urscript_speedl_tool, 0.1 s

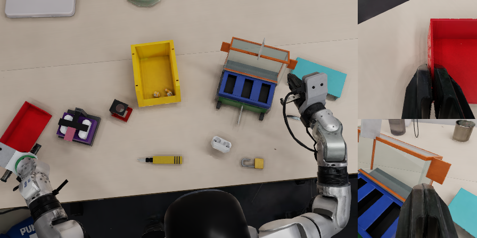R 284 800 331, -31 31 90, 94 1 33, 0. L -454 915 147, -67 65 35, 46 0 89, 3. Camera 930, 0 96 26, 100 0 0

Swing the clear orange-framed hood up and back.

speedl(in_tool([0.000, 0.000, 0.000, 0.00, 0.00, 0.00]), a=5) # right
rq_move(255) # right
speedl(in_tool([-0.002, -0.007, -0.002, 0.00, 0.00, 0.00]), a=5) # left
rq_move(255) # left
